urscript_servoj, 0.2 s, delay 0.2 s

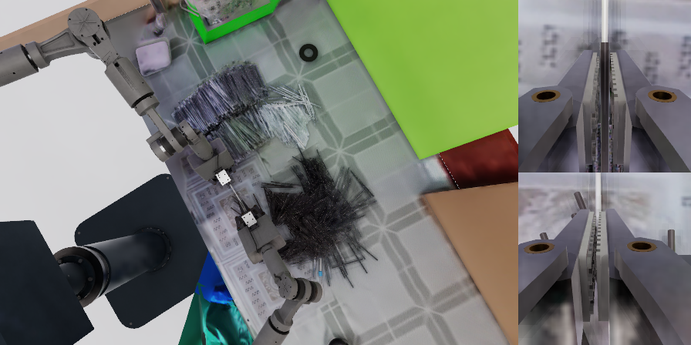R joints -68 85 84 -96 61 88 -56, 424 -79 36, 1 64 -76, 100 -1 0, 1. L joints 9 83 -10 -81 -83 62 5, 425 18 28, 0 -28 -96, -100 1 0, 5. Camera 466 -110 1049, 5 9 -99, 84 -54 -1
servoj([-1.1797, 1.4801, 1.4688, -1.6687, 1.0676, 1.5312, -0.9744]) # right
rq_move(251) # right
servoj([0.1508, 1.4451, -0.1742, -1.4090, -1.4422, 1.0862, 0.0849]) # left
rq_move(238) # left

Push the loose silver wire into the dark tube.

servoj([-1.1846, 1.4883, 1.4769, -1.6645, 1.0778, 1.5217, -0.9824]) # right
rq_move(255) # right
servoj([0.1738, 1.4165, -0.1926, -1.4373, -1.4324, 1.0583, 0.0855]) # left
rq_move(255) # left
